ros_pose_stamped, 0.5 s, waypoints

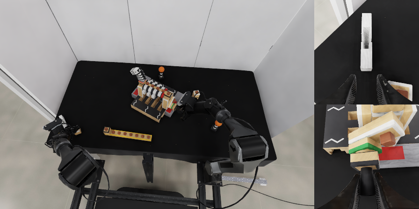R 287 -146 101, 33 55 -77, 85 -52 -1, 17. L 164 443 50, 52 37 -77, 59 -81 1, 25. Camera -158 -24 922, 50 0 -87, 3 -100 2
right_pose: {position: {x: 0.2872, y: -0.1462, z: 0.1009}, orientation: {x: -0.820, y: -0.459, z: -0.296, w: 0.172}}
right_gripper: {position: 0.0170}
left_pose: {position: {x: 0.1640, y: 0.4434, z: 0.0499}, orientation: {x: -0.893, y: -0.292, z: -0.326, w: 0.101}}
left_gripper: {position: 0.0246}

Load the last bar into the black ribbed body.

right_gripper: {position: 0.0000}
left_pose: {position: {x: 0.1780, y: 0.4544, z: 0.0344}, orientation: {x: -0.894, y: -0.291, z: -0.325, w: 0.101}}
left_gripper: {position: 0.0238}
